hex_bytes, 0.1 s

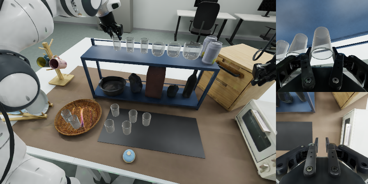R 483 296 387, 4 97 26, 99 0 -15, 22. L -124 264 765, 22 87 43, -89 0 46, 52. Camera 700, 1 68 73, 100 -2 0

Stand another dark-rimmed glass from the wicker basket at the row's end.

800800800800800800C087FE7F780A800800800DF4
